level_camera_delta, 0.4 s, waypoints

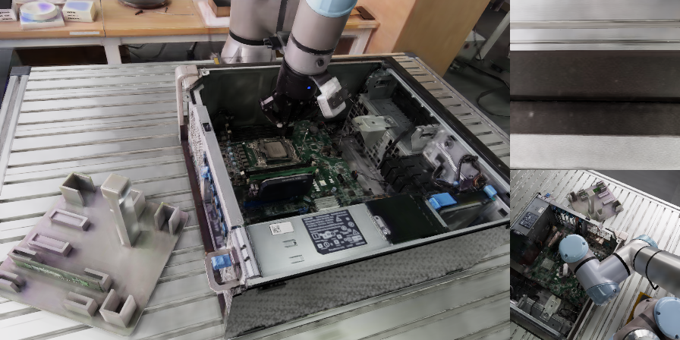R 114 438 532, -4 99 12, 95 0 30, 0. Camera 489, 10 73 68, 99 -13 0

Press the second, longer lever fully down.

R521472490495547504501
